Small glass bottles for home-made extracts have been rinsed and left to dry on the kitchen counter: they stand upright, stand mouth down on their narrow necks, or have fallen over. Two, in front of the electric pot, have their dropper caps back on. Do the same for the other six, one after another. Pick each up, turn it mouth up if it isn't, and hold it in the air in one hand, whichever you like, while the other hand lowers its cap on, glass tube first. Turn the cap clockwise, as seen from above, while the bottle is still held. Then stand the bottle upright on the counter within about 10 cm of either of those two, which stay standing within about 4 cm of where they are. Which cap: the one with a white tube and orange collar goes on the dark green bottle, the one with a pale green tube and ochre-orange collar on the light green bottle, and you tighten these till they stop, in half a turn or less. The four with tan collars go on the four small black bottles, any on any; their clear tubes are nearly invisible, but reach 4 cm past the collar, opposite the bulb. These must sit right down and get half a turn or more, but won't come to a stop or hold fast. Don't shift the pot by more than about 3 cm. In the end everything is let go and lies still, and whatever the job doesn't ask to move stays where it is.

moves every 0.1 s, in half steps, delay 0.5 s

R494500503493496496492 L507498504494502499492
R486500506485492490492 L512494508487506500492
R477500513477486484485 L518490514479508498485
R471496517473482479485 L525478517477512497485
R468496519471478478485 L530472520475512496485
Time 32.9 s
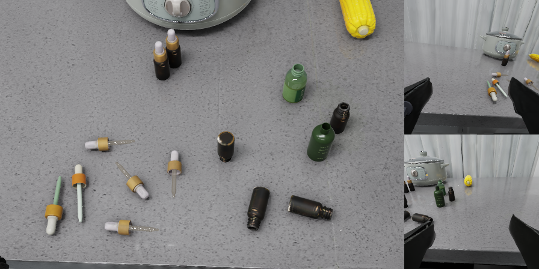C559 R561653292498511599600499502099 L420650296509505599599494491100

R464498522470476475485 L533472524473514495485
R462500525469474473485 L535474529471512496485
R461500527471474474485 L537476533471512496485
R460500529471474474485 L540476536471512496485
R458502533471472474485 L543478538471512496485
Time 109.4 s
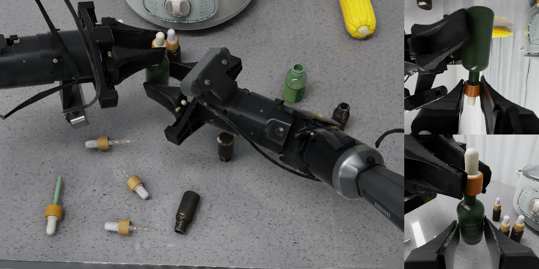C559 R475645357419517556558502582031 L478630357593523529472494596018

R500494500 L493514501
R498494499 L495512502
R498494499 L497510501
R498494499 L497506501
R498492499 L498504499
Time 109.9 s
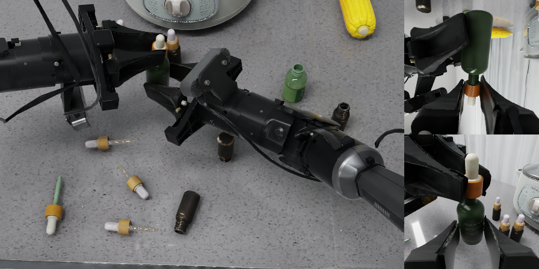C559 R475646357419518556558502582031 L478631357593523529471494596018

R498494499
R498494499 L498494499
R498494499 L498494499
R498494499 L498494499
R498496499 L500494500
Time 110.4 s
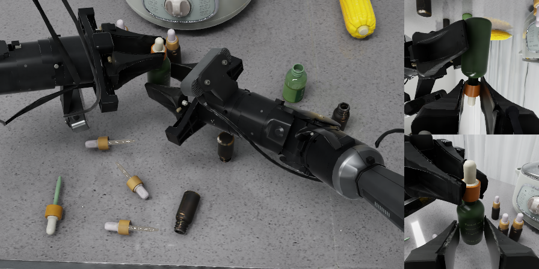C559 R475646357420518557558502581031 L478633358593524529471495596018

R498496499 L500494500
R500496500 L500496500
L500496500
L500496500
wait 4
L500498500500500500519
L500500500500500500519
L500500500500500500512
R502504501
R501504503
R503504504
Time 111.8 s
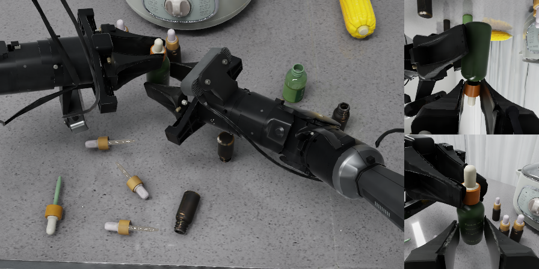C559 R475646357419517556558502582031 L477633358593524529472495596021

R502508501500502496490 L500502496505502507516
R500512500502502492490 L498504495510506516516
R499514497505502489490 L496508491516508526508
R497516496507502486490 L494508490519510532500
R498518495507504486490 L490510488522512536500
R500522496506506485490 L489510490524512537500
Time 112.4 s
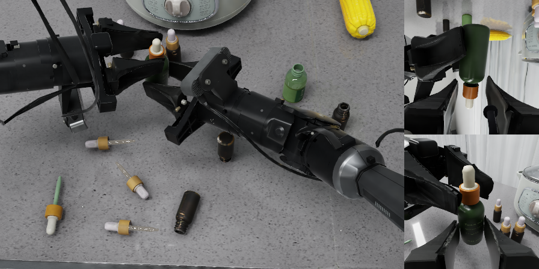C559 R475645357419517556557502582031 L477633358593524529471494596039

R502526496506506485490 L492514489523514539500
R502528496506504485490 L493516487522514541500
R501528494506504483490 L493516487522514541500
R499528493506504483490 L493516487524514541500
R501528494505504482490 L492518489522514541500
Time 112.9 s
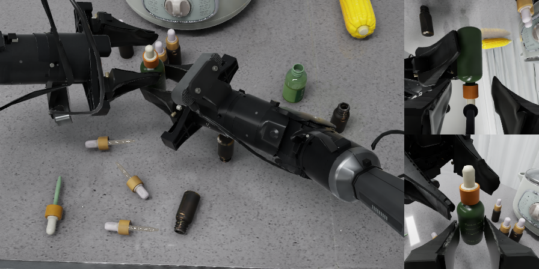C559 R474646356420519557557492582031 L475634356589538527480479596051

R499526493505502482490 L489518490523514543500
R499526493505502482490 L488520492523514543500
R499526493506502483490 L488520494523512543500
R501528494506502483490 L487522495523512543500
R500528491505500482490 L485522499523512543500
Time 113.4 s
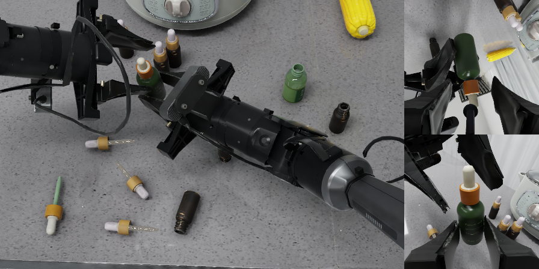C559 R473649355423524560556480580031 L473636354579557525499462592051

R500528491505500482490 L484522501524514544500
R500526491505500482490 L485520503524512541500
R500522491503500486490 L487514507520508531500
R501522494502500488490 L486512509519508528500
R501522494502500488490 L486512511518508530500
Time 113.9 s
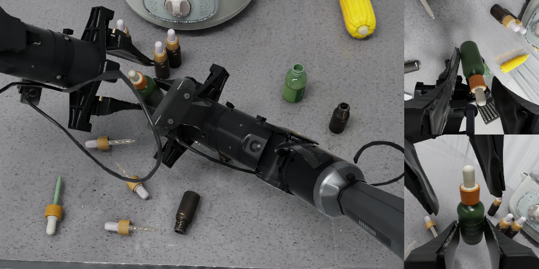C559 R472652354427529562554469578031 L472640350563574523522454586051

R501520494501500489490 L486512513519508528500
R501520494501498489490 L486512513519508528500
R499520493501498489490 L486512513519508528500
R501518494502498492490 L490508515518506523500
R501516494501498494490 L491504518515502514500
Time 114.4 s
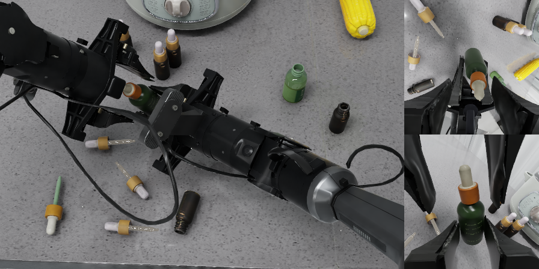C559 R471654353429533562550460577031 L470643347549584524540454579051

R502514496 L493502519513500509500
R503514495 L492500520512500508500
R503514495 L492502520512500508500
R503514495 L492502520512500508500
R500512496 L495500518511500505500
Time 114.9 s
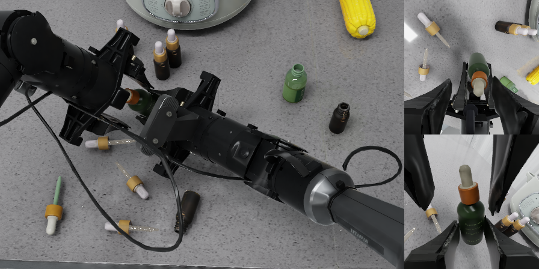C559 R471656352430535563547456577031 L469645346539588526551456574051

R499508497 L499500515508500502500
R498504499 L499500511
L500502504
hold
hold
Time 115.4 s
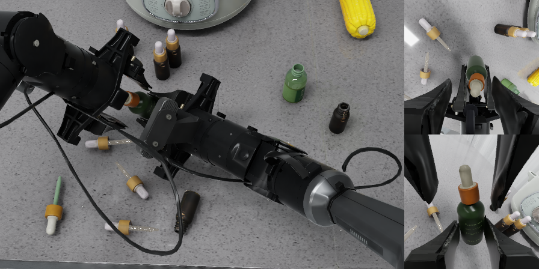C559 R471657352431536562546456577031 L468645347536589528553456573051

hold
hold
hold
hold
hold
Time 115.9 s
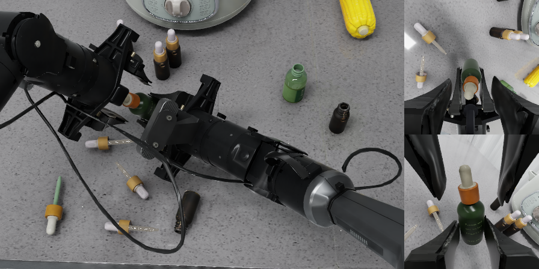C559 R471657352431536562546456577031 L468645348536588531552454572051

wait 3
L497504501499500497492
L495506502499502493492
L495504502483466480494
L498500504469428468500
L499494502472436472485
L500494500482460482492
L498494499495486493485
L498496499498494495485
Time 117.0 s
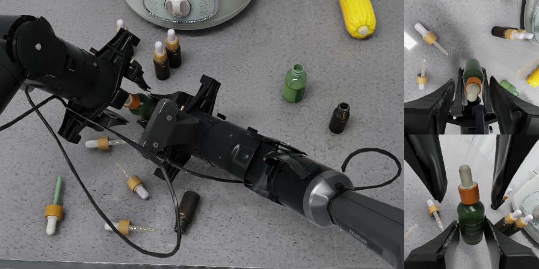C559 R471657352431537562546456577031 L468647348537588530552454572043

L498494499498496495485
L498494499497496496488
L501494498499496497492
L499494497499498497492
L502500501501500498492
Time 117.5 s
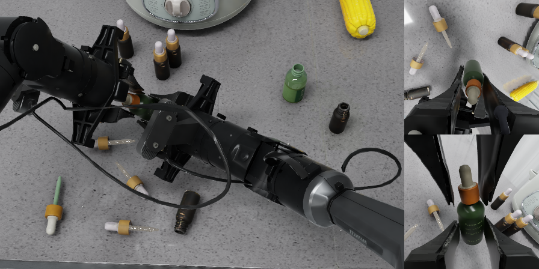C559 R471657352431537562546456577031 L468647348538588530525459588023

L505506503
L505508503
L503506504518538514490
L503506504535574529490
L503504504547604540490
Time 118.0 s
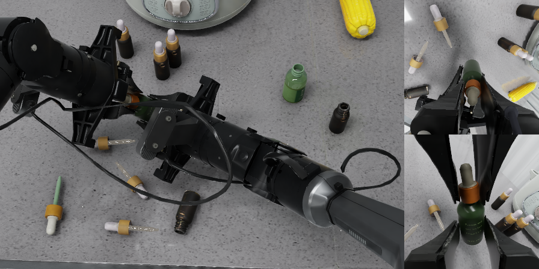C559 R471658352431537562546456577031 L467647348538587530523460589019

L504504502552614543490
L504504502554616544490
L505504503554618544490
L505504503554618544490
L503504504554618544490
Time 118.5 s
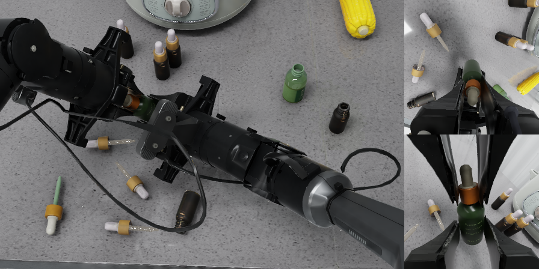C559 R471658352431537562546456577031 L468647348539587530545454576019

L504504502551618544490
L504504502551618544490
L504504502551618544490
L505504503554618544490
L505504503554618544490
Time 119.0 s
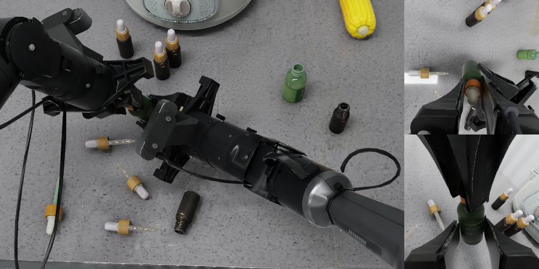C559 R471658352431537562546456577031 L468647348539587530591460499019

L504504502553618545490
L504504502553618545490
L503504504553618545490
L503506504553618545490
L503506504555618546490
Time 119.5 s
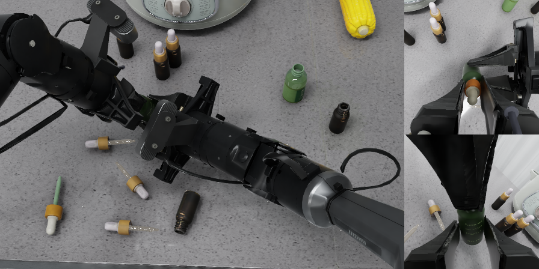C559 R471658352431537562546456577031 L467647348539587530563499422019

L503506504537580533490
L501506503519542519490
L501504503505514507490
L501504503503506504490
L501504503
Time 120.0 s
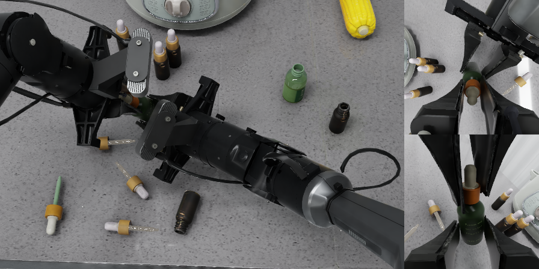C559 R471658352431537562546456577031 L467648348539587529482538409019

L501504503
L501504503
L501504503
hold
hold
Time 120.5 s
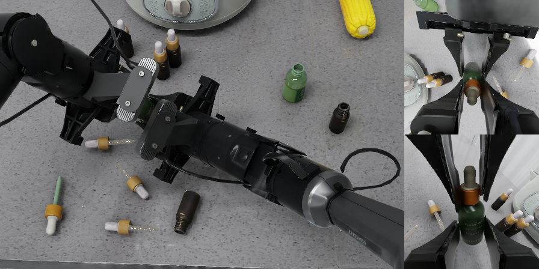C559 R471657352431537562546456577031 L467648348539587529456546423019

hold
hold
L500498500
hold
L500498500500500500523
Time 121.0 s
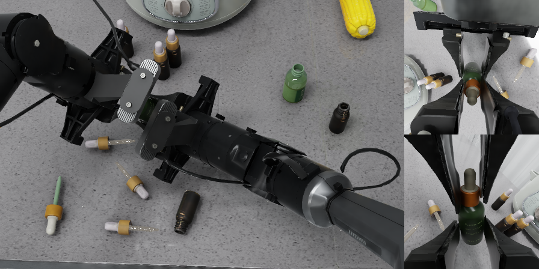C559 R471657352431537562546456577031 L467648348538588529454545423019

L500498500500500500523
L500498500500500500515
hold
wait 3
L501500498481462485500
L501500498463424472500
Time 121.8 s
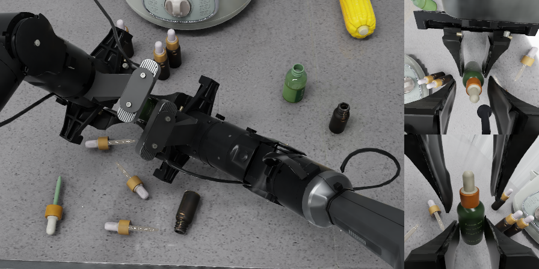C559 R471657352431537562546456577031 L467648348538588530454546424040

L499500497450396461500
L500500496446388456500
L500500496446386456500
L502500496445384454500
L502500496445384454500
L501500498445384454500
L501500498447384455500
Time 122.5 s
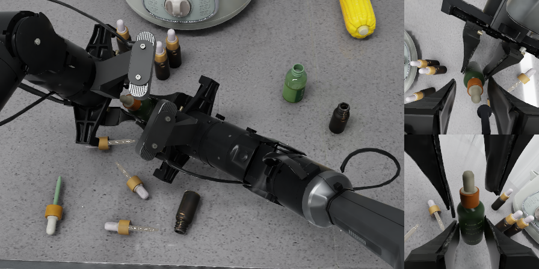C559 R471657352431537562546456577031 L467648348537588530494534406040

L501500498447384455500
L502500501449382456500
L502498501450382454500
L500496500450382454500
L498494499450384456500
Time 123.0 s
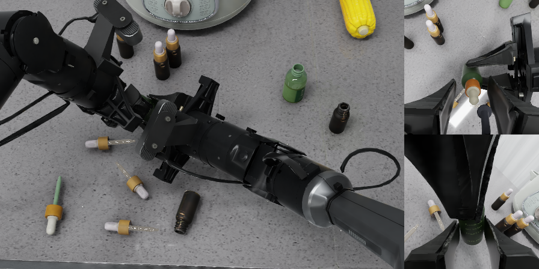C559 R471657352431537562546456577031 L468648348538588528570492429040

L500492500450384456500
L500492500450384456500
L497494501450384456500
L496494500450384458500
L496496500467422472492
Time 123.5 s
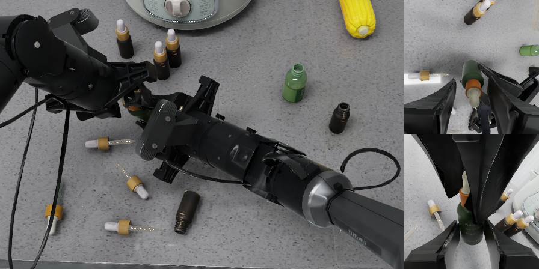C559 R471657352431537562546456577031 L468649348538588528589457512040

L496496500484460487492
L496496498497488496485
L496496498502496501485
L496496498502498501485
L496496498502498501487
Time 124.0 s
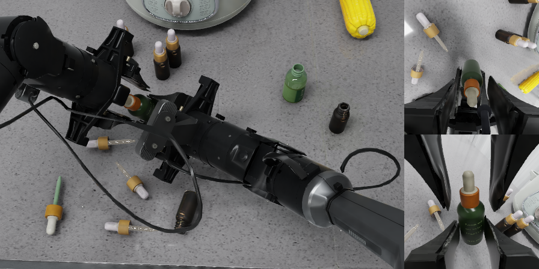C559 R471657352431537562546456577031 L468648349539587529534457584039

L497496501504500502488
L497498501502500501492
L500498500502500501492
L499500502502500501492
L501504503
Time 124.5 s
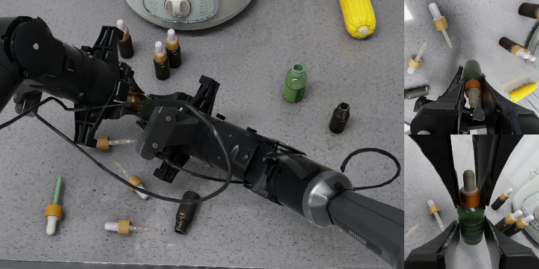C559 R471657352431536562546456577031 L468648349539587529523460589019

L501504503518538514490
L501504503535574527490
L501502503548604538490
L502502501550612542490
L502502501552616543490
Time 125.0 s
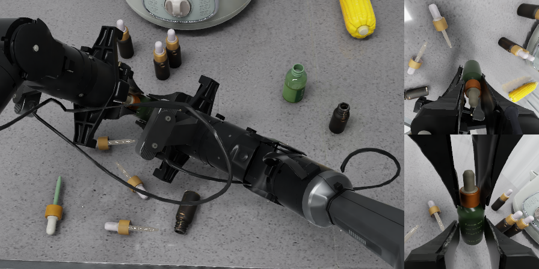C559 R470657352430536562546456577031 L468648349539587530523460589019

L504502502552616543490
L504502502552618543490
L504500502554622544490
L500500500500500500490
L500500500500500500490
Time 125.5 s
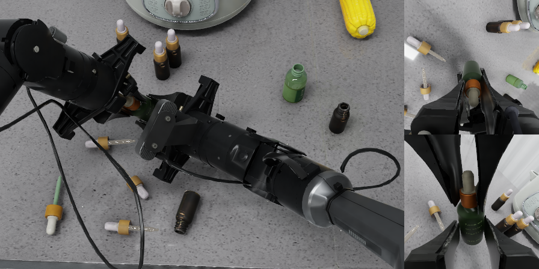C559 R470657352430536562546456577031 L468648348538587530572451550019

L500500500492484494490
L502500501496490495490
L502500501497494496490
hold
hold
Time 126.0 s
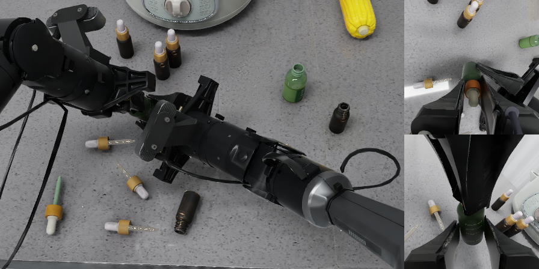C559 R470657351430537562545455577031 L468648348538587530592464488018

L502500501504508502490
L500500500510520507490
L500500500514530512490
L500500500518540514490
L500500500514534512490
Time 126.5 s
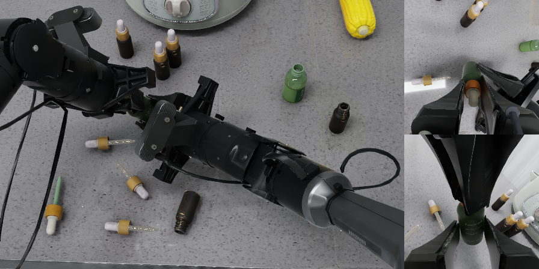C559 R470657351430537562545455577031 L468648348538587530592462494018

L500500500511526510490
L503500499508518506490
L500500500506516505490
L500500500506514505490
L500500500506514505521
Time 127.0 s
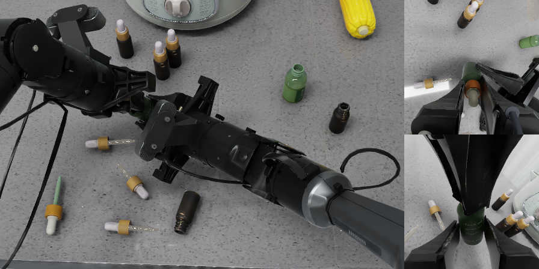C559 R470657351430537562545456577031 L468648348538587531592465485018

L500500500504514505521
L500500500503508504514
hold
hold
L501502498496496498500
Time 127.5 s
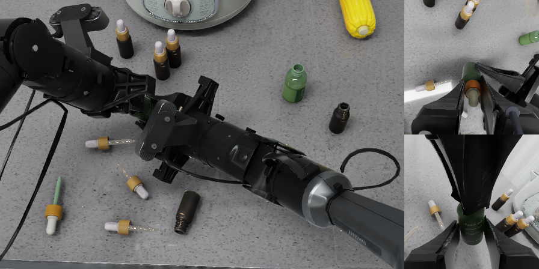C559 R470657351430537562546456577031 L468648348538587531592467479021

hold
R509492509501508503490 L492484494
R517484520500514509490 L484464487
R526480529500522513490 L470446475498496499500
R532476534499526515490 L457434469500492500500
R526480527501520512490 L462446474500492500500
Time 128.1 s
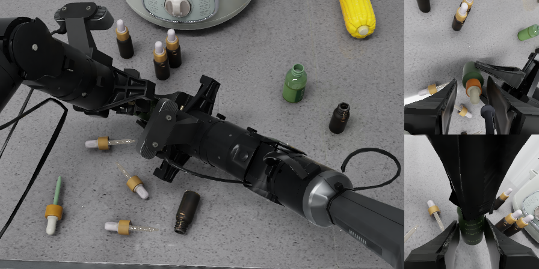C559 R471657352431536562546457577031 L468648348538587531591470472037

R526478529500520513490 L451458473502482501500
R524476532501522516490 L439466471502474501500
R522476532501522516490 L437474470502472501500
R524472541502528519490 L438486468497466501500
R525470551502532521490 L441500465494460503500
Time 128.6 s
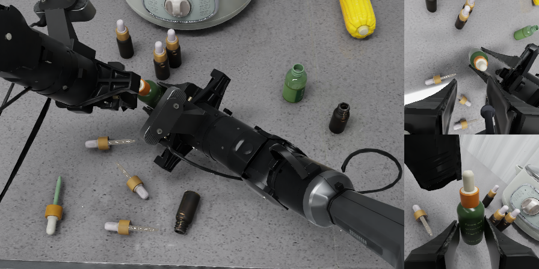C559 R474655356436533570558460571031 L464640345538587531592469475037

R525470556504538522490 L457522471487456504500
R522470554504540522490 L472540476483456507500
R521472551503540520490 L484538487486470506500
R520472549504540518490 L494528495491486504500
R518478548506540514490 L496518500495496504500
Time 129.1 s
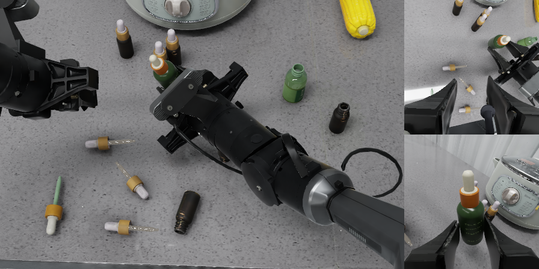C559 R480653363447529579573469561031 L453631338532586539595469491037

R516482547505538512490 L497516501
R511486544506538510490 L497518501497498505500
R503488542508536511490 L498518499495498504500
R497490537509532509490 L500518500495496504500
R491490531507530508490 L501516503495496504500
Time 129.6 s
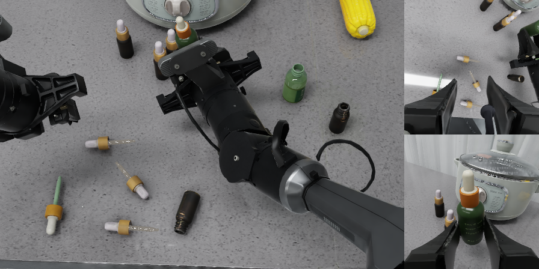C559 R486651375470523593593483534031 L448634335522590538594470515037

R485492524505524507490 L501518503495496504500
R481494519506520505490 L499520502495496504500
R477502513505512503490 L499522502495494504500
R474508511505508503490 L501526503495494506500
R471510508507498499490 L501526503495494506500
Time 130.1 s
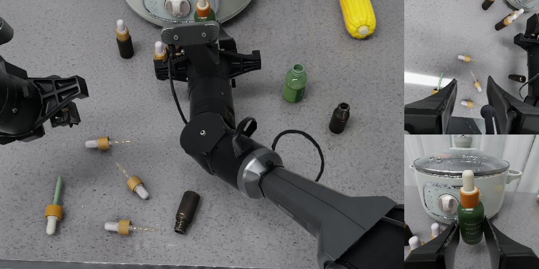C559 R492653385501520598600494501031 L448635334521590538594471517037

R467508508509492496490 L501526503493494505500
R465498507510486494490 L500528504493492505500
R462488508512484495490 L503530504493492505500
R460474508512482495490 L503530504492490507500
R460468508512480495490 L503532504494490508500
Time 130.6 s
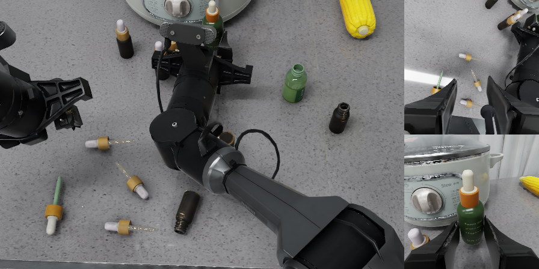C559 R494661387522524595597501477031 L449636334519591537594472520037

R460462508513480493514 L503534504494490508500
R460458508514480494511 L504534502494490508500
R458458508513480493507 L504536505494490508500
R458460508513480493500 L506536505493488510500
R454450490511480492500 L508538506493488510500
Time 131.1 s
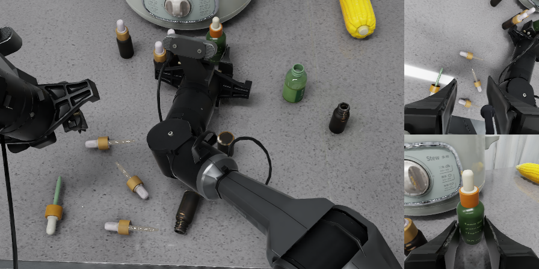C559 R495668387526526593596501473031 L450638333516592536593473526037

R454444472510482494500 L508538506495488511500
R464432452512482495500 L509536505495488511500
R476424442514482494500 L507538504496486512500
R486436457514484491500 L504532505497490510500
R496432460518480491500 L503530504497490510496
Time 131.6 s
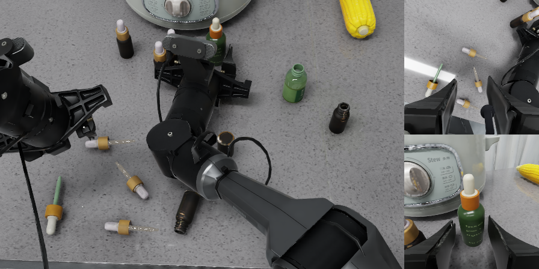C559 R495667387525524594597501474041 L452643333511594533591477534037

R509430457519474490500 L504530505497492510500
R509430455522472489500 L504532505499490511500
R506438445519466490495 L505534503498490512500
R508450437516464490495 L505534503500488513500
R509464439512466490500 L505532503500490513500
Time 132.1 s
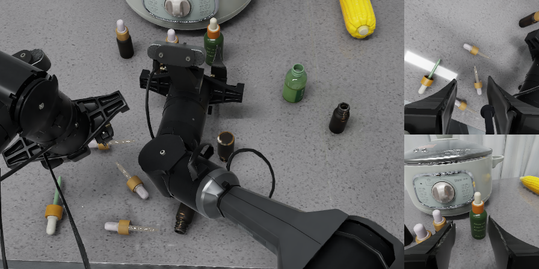C559 R490657378517520596598502482041 L455647332506595531588481543037

R512484434509466491500 L505532503500490513500
R514504429506466492500 L505534503500490513500
R514516429505468491500 L504534502500490513500
R513532430501470494500 L505532503502488514500
R512544432498472495500 L506532501503488515500
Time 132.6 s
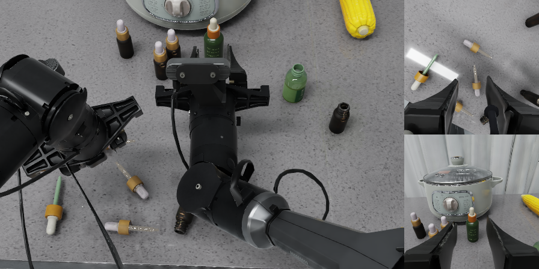C559 R494645366500510599600500500037 L458651332500595530586484549034

R513554435498474495500 L504532500503488515500
R510556442496478495500 L504530502506490514500
R510552451496482498500 L502528501506492514500
R509542462498486499500 L499526502504492513500
R508534471500490500500 L496522503504494513500
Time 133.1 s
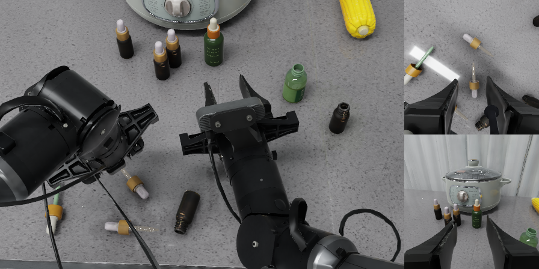C559 R498644351478509597598498522037 L461656332495595529582487556034

R509528478500492500500 L493520501504496513500
R508524484 L492516503503496513500
R508518493 L493516501504496513500
R507512499 L495518502503496515500
R505508503 L496518503506496514500
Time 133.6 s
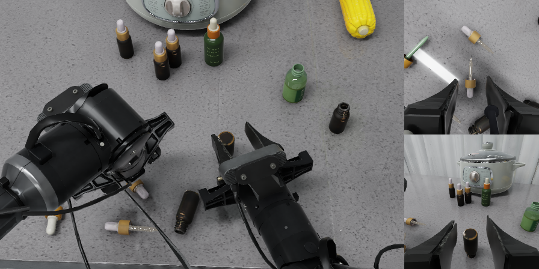C559 R499654339464515592593499536037 L465660331489594531578488561034

R505510503 L495518502506494514500
R505510503 L495516502506494514500
R505510503 L493516501506496514500
R503510504 L489512503503498515500
R503512504 L485508503503500513500
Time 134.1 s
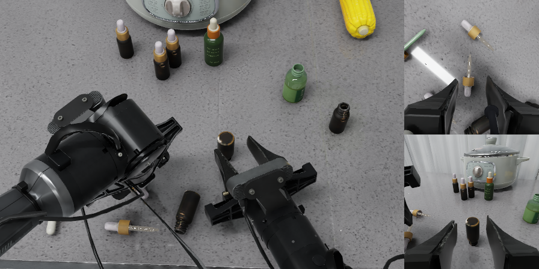C559 R500656335461516591592501539037 L467662331487594532576489564034

R502510501 L482506504503500513500
R502506501 L482504504503502513500
L482504504503502513500
L482504504503502513500
L485504503502502510500
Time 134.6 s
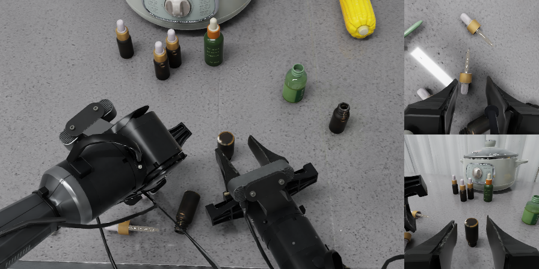C559 R500656336461514591592500539037 L469664330484593534574488567034

L488504501501500507500
L494502499
L496502498
L496502498
L496500498
